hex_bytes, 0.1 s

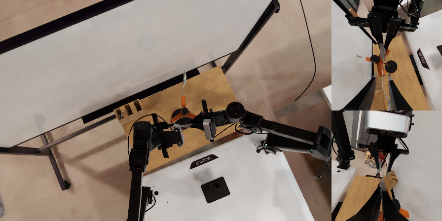R 87 1226 144, -97 14 -19, -23 -46 86, 2. L 28 1232 132, 62 65 44, 26 35 -90, 27. Camera 1473, 0 99 16, 100 0 0

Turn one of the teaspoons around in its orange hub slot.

80E8147FF8117DB8AEFFF7FF80172E8577FD7EAAD8
